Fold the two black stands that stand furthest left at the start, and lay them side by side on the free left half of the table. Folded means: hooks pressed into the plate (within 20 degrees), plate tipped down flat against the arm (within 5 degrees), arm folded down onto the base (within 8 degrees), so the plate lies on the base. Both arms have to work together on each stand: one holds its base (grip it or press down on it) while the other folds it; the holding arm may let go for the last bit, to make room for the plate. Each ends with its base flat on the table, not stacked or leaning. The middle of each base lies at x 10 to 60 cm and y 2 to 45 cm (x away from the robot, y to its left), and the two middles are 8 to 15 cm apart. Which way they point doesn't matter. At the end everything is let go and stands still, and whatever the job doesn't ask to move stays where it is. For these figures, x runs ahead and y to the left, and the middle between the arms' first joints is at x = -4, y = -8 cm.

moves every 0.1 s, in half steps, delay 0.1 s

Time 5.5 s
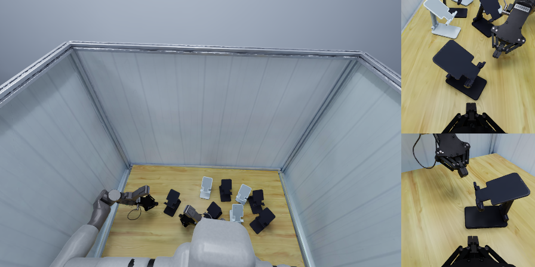C547 R475779346423550540546500589000e584756264 L444771359577563510514499401000e385702274

Le498490503
hold
hold
hold
hold
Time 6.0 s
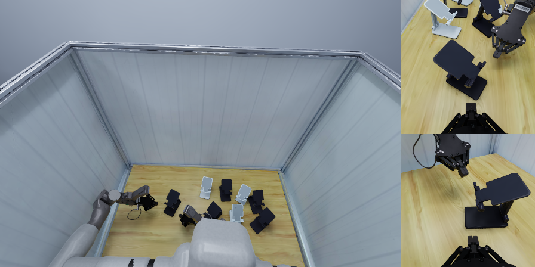C547 R475779346423550540546500589000e583756264 L444771359577563511514500401000e385701274

hold
hold
hold
R477518511500496500500 L509502494
R454534519 L519502487
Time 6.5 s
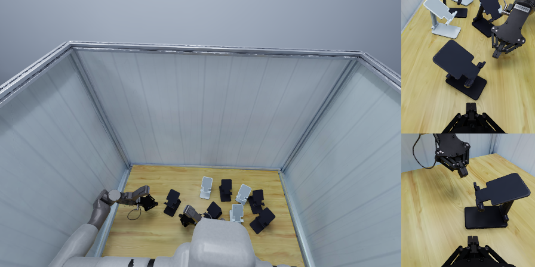C547 R474780346423550539546500589000e583756265 L444771359577563511514500401000e385701274

R444542524500494500500 L527504480
R462528515 L519504484
R472520515 L530504479
R467520516 L545504475
R472520512e485498528 L559504466
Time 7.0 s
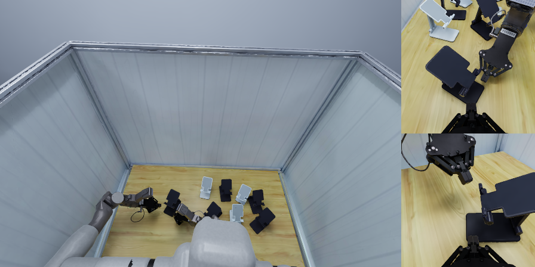C547 R463788351422550537543500590000e575756271 L451771355577563512515500401000e384697273

R481520509e497496525 L563502467
R494518505 L565502468
R499514502 L567502469
R500508500 L551496494
R501510498 L533488519
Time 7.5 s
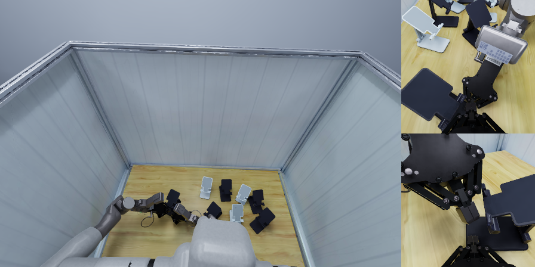C547 R460791353422550537543500590000e574756275 L466772349577563510514499401000e384698273

R502510497e511498513 L524486539
R502508497e514498515 L520490544
R504508498 L501494516
R504508498 L482494484
R504508498 L454506472
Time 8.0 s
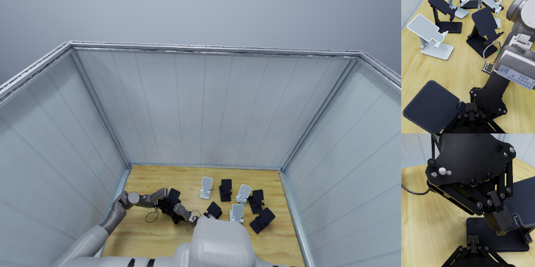C547 R460791353422549537543500590000e575756276 L468770355577562511514500401000e386705275

R504508498 L437514472
R504508498 L432516498
R504508498 L438512522
R504506498e512496514 L472498539
R503506500e514496515 L502486546
